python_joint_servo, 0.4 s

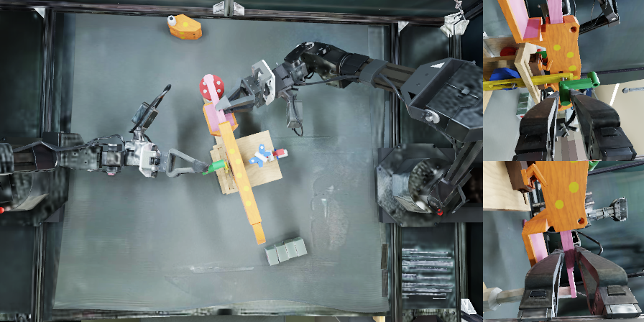R joints -43 30 18 -77 -82 -41, 152 12 167, -55 84 3, 14 6 99, 13. L joints 14 8 60 18 -72 -95, 33 45 169, -5 -100 2, -2 2 100, 12. Camera 10 10 846, 5 -6 -100, 1 -100 6
right.servo_j([-0.749, 0.520, 0.322, -1.352, -1.432, -0.719])
right.gripper.move(0.013)
left.servo_j([0.251, 0.140, 1.047, 0.307, -1.252, -1.656])
left.gripper.move(0.012)

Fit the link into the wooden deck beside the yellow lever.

right.gripper.move(0.000)
left.servo_j([0.245, 0.140, 1.047, 0.307, -1.251, -1.656])
left.gripper.move(0.000)
